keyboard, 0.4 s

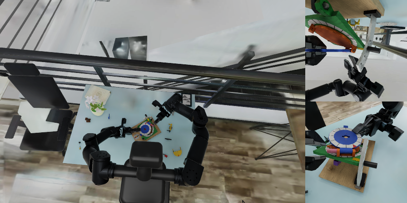R 54 1230 295, -44 81 -40, 55 59 59, 21. L -97 1299 242, 98 -20 8, -20 -98 8, 6. Camera 1427, 2 93 37, 100 -2 0

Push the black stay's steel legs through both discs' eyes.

R> d29 f17 s53 i29 e5 l1 z35 L> d1 s1 x6
